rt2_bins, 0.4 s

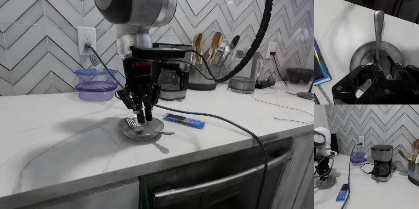R 471 81 58, -28 -5 -96, -16 99 0, 20. Camera 49 325 262, 79 -53 -32, -54 -84 6

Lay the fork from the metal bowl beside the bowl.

0 121 124 106 128 127 130 195
